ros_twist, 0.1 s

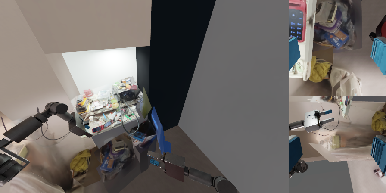R 294 -34 184, 41 89 -21, -8 -19 -98, 74. L 493 413 126, 17 -25 -95, -83 -56 0, 74. Base. Camera 56 1 757, 81 0 -58, 0 -100 0

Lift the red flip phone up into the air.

right_twist: {linear: {x: 0.000, y: 0.000, z: 0.000}, angular: {x: 0.00, y: 0.00, z: 0.00}}
right_gripper: {position: 0.074}
left_twist: {linear: {x: 0.000, y: 0.000, z: 0.000}, angular: {x: 0.00, y: 0.00, z: 0.00}}
left_gripper: {position: 0.074}
cmd_vel: {linear: {x: 0.048, y: -0.004}, angular: {z: -0.05}}
